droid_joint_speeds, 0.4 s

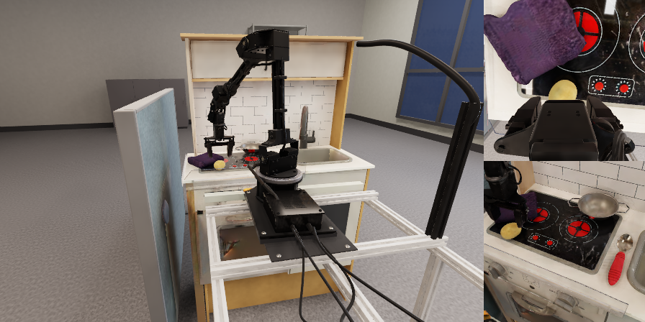R joints 28 6 30 -1 52 20, 249 128 120, 2 1 -100, 14 -99 -1, 56. Camera -529 160 364, 94 -13 -33, -14 -99 -1

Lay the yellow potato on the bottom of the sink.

[0.00, 0.00, 0.01, 0.00, 0.00, 0.00, 0.00]
